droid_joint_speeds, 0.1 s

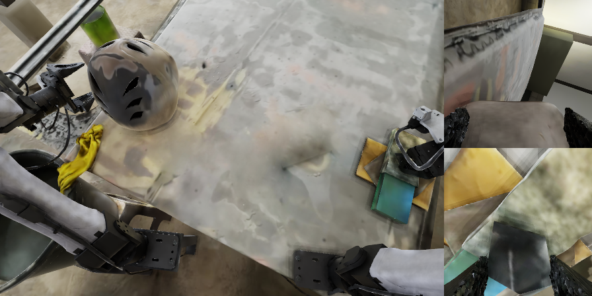R joints -36 98 64 -56 -4 -60, 244 -393 49, 4 6 -100, 39 -92 -4, 54. L joints 48 123 69 3 68 -54, 413 449 75, 84 -46 -29, 35 6 93, 83. Camera 53 0 552, 36 9 -93, 11 -99 -6

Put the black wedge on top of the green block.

[0.00, 0.01, 0.00, 0.01, 0.00, -0.01, 0.86, 0.00, 0.00, 0.00, 0.00, 0.00, 0.00, 0.12]
